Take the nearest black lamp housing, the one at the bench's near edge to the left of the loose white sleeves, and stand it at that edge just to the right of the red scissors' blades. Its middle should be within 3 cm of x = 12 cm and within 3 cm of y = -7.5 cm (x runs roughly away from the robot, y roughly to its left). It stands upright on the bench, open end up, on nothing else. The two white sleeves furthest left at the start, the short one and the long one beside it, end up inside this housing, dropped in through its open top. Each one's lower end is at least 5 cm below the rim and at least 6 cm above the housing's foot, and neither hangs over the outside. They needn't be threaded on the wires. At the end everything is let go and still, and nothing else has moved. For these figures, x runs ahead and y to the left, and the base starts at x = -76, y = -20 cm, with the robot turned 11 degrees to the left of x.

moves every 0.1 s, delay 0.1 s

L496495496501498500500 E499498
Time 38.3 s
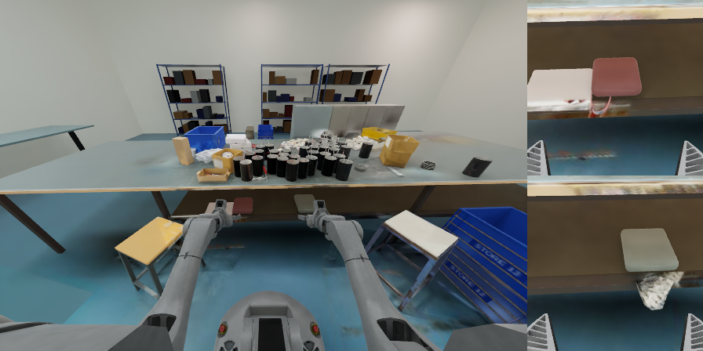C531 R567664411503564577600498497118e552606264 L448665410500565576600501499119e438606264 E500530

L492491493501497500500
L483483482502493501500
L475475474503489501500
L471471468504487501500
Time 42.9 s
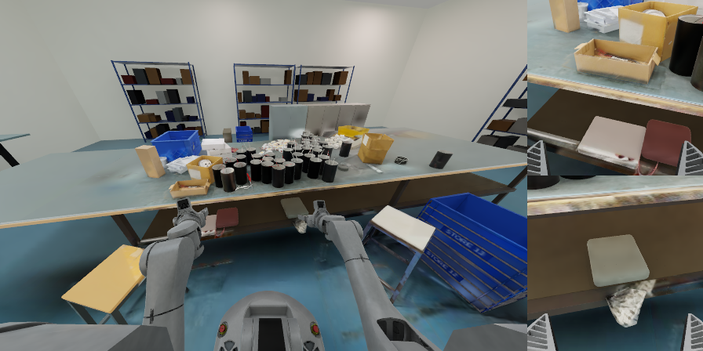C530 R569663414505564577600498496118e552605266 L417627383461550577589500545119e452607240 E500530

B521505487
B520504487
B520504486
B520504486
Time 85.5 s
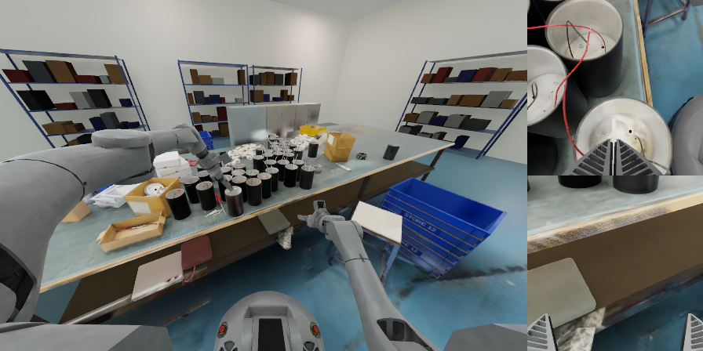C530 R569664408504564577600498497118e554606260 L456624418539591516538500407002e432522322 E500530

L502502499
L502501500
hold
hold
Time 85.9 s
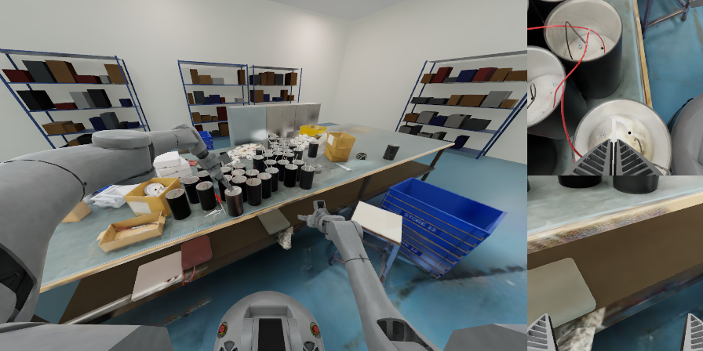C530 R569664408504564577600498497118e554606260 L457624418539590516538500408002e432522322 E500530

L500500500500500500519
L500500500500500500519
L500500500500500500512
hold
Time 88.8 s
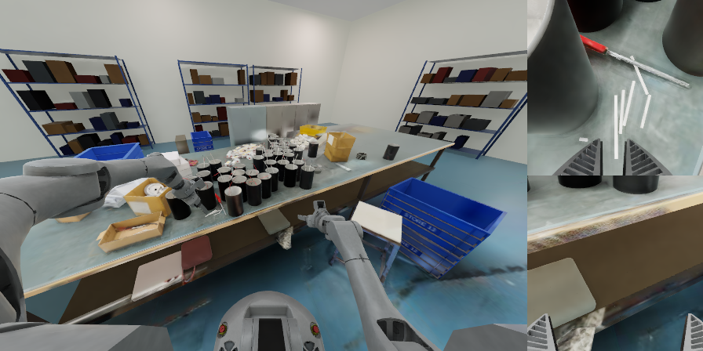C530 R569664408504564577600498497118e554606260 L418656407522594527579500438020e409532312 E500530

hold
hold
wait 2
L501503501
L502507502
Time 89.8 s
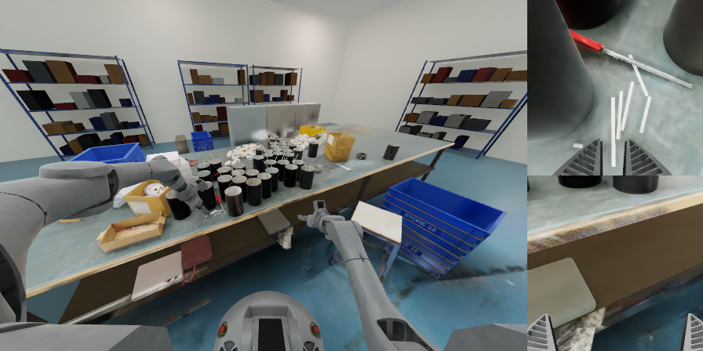C530 R569664408504564577600498497118e554606260 L419659408521594527579500438020e412534313 E500530

L500502501
hold
hold
hold
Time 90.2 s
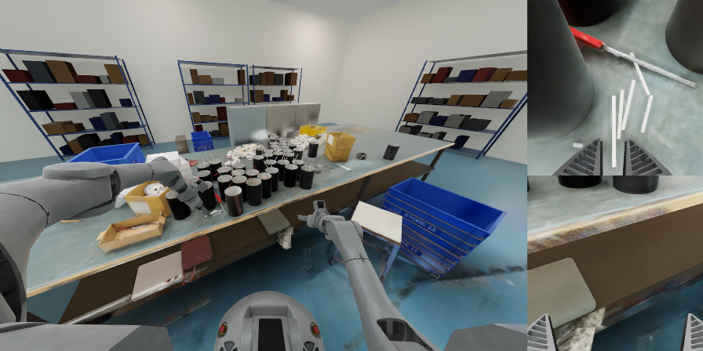C530 R569664408504564577600498497118e554606260 L419660408521594527579500438020e412535313 E500530

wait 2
L501501501500500500495
L501502500500500500495
L501502500500500500495
L500502500500500500495
L500502500
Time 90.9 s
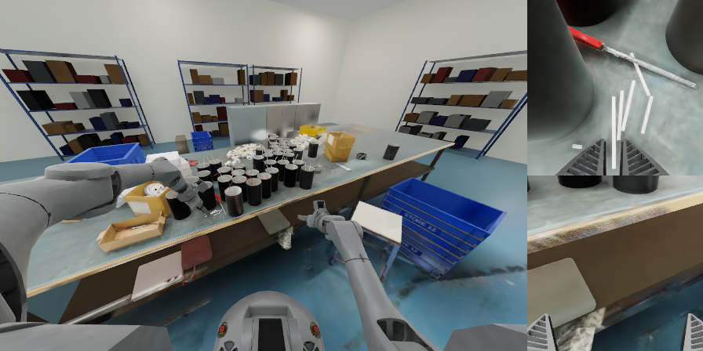C530 R569664408504564577600498497118e554606260 L419661408521594527579500438009e412535314 E500530

hold
L500501500
L500501500
L500501500500500500495
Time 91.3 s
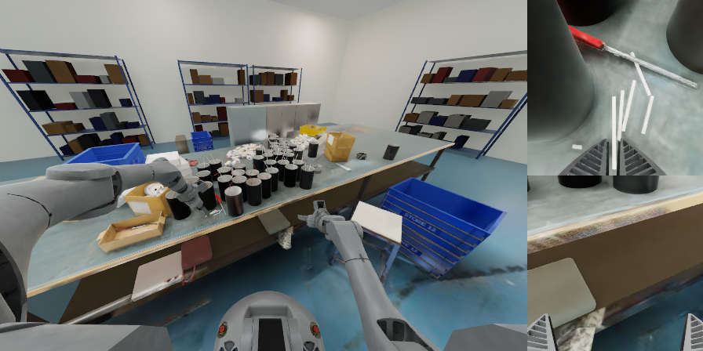C530 R569664408504564577600498497118e554606260 L419661408521594527579500438008e413536314 E500530

L500501500500500500495
hold
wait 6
L500496498
L501492497
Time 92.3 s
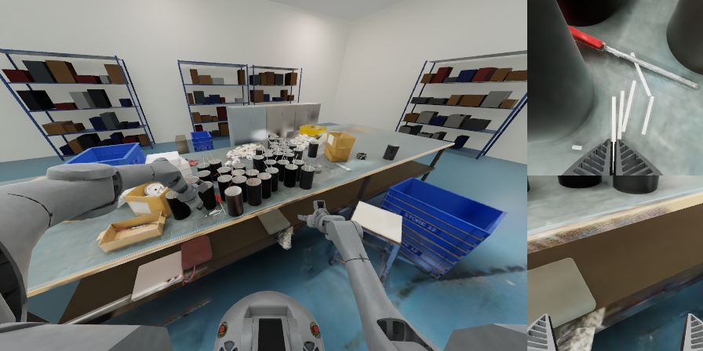C530 R569664408504564577600498497118e554606260 L419661408521594527578500438001e412535313 E500530

L500489497
L498488498
L498492499
L498496500
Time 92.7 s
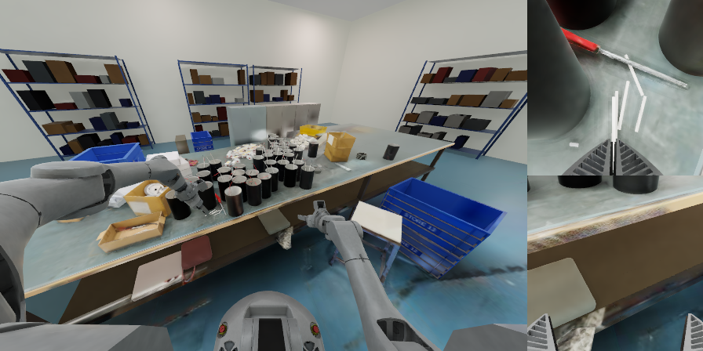C530 R569664408504564577600498497118e554606260 L419658407521594527578500438001e410534312 E500530

L499498500
L499498500
L499498500
L499498500
L499498501
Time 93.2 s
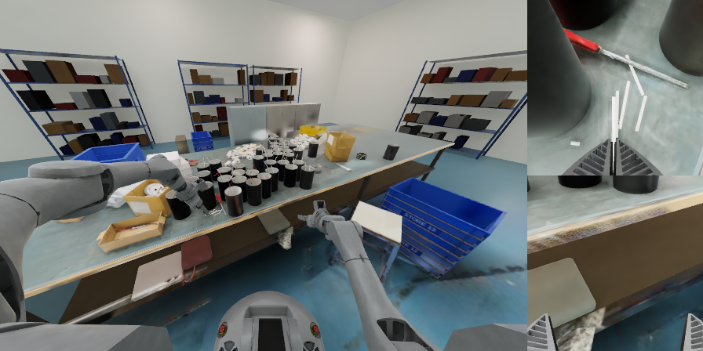C530 R569664408504564577600498497118e554606260 L419658407521594527579500438001e409533312 E500530

hold
hold
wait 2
L502493499500503499500
L504485498500505499500
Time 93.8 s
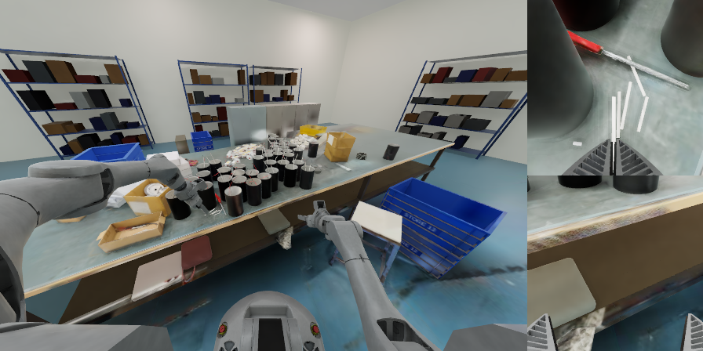C530 R569664408504564577600498497118e554606260 L420656406523594526578499437001e408531311 E500530

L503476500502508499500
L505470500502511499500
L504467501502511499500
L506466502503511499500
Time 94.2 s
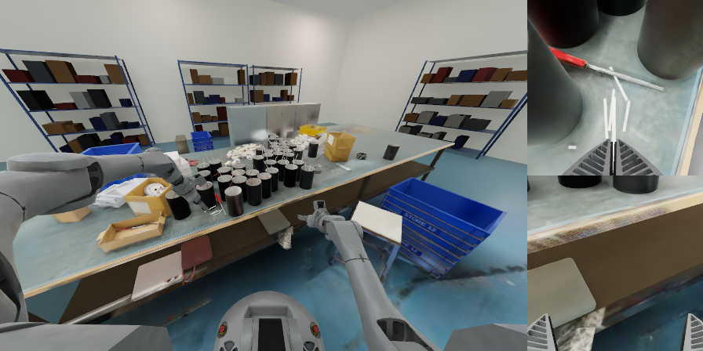C530 R569664408504564577600498497118e554606260 L422644406528593524568498427000e406527310 E500530

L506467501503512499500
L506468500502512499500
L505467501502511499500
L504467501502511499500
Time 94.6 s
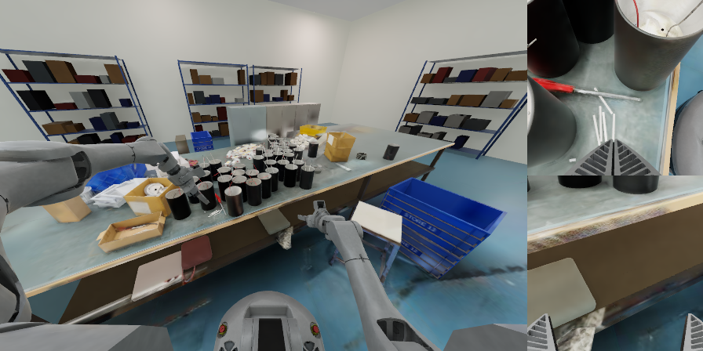C530 R569664408504564577600498497118e554606260 L426631405534592521556498417000e404521308 E500530

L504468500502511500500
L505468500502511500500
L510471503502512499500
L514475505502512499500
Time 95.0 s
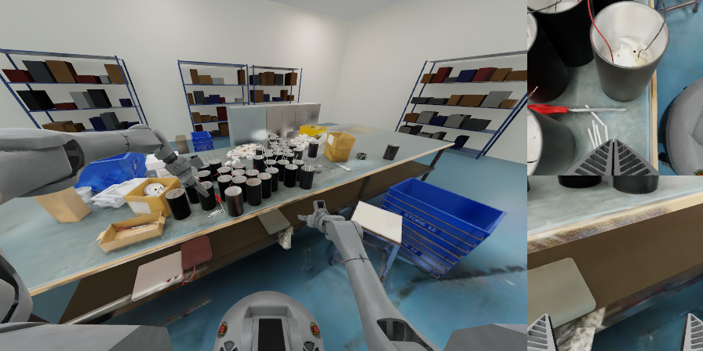C530 R569664408504564577600498497118e554606260 L428620405538591518545499410000e406517309 E500530

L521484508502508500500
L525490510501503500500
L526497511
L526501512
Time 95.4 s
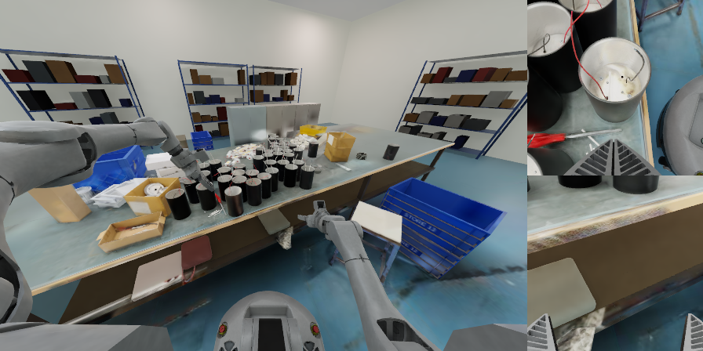C530 R569664408504564577600498497118e554606260 L437615408540590516538499408000e411516312 E500530

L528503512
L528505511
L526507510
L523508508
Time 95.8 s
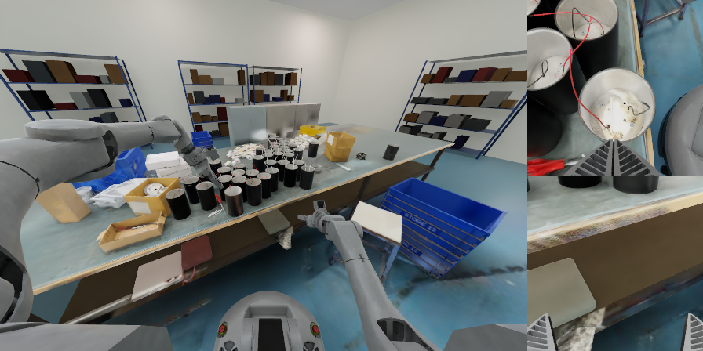C530 R569664408504564577600498497118e554606260 L448616413540590516538500408000e418516316 E500530

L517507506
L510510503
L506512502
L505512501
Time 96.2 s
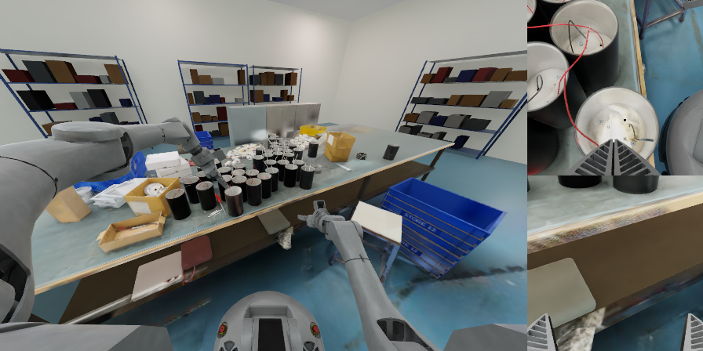C530 R569664408504564577600498497118e554606260 L453620415539590516539499408000e423518319 E500530

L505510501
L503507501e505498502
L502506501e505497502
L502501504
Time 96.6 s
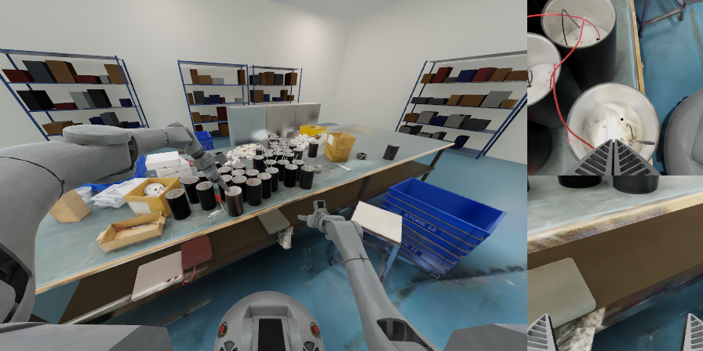C530 R569664408504564577600498497118e554606260 L453623414540590515539499408000e424519320 E500530

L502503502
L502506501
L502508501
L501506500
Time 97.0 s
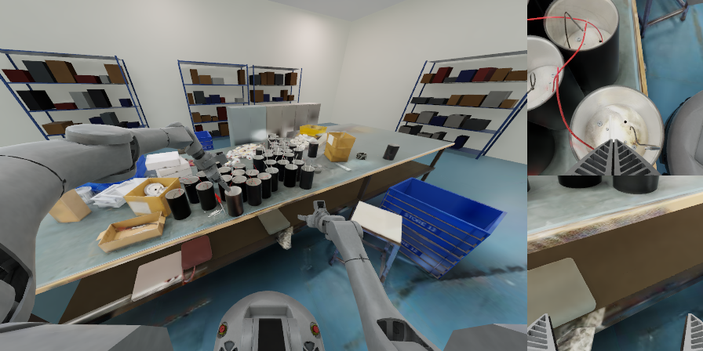C530 R569664408504564577600498497118e554606260 L454624415540590516539499408000e425519320 E500530

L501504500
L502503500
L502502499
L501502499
